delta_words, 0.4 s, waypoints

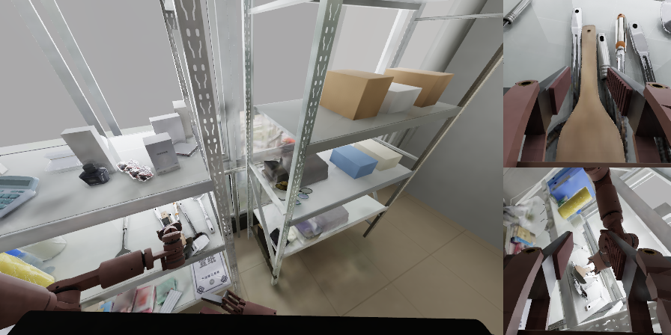R -124 586 143, -96 3 28, 13 -84 52, 37. L -410 749 493, -45 69 57, 79 0 62, 41. Base. Camera 811, 0 61 79, 100 0 0

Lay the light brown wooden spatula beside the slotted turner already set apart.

R right 0 open 2 L left 1 down 30 near 4 tipnear 1 open 1
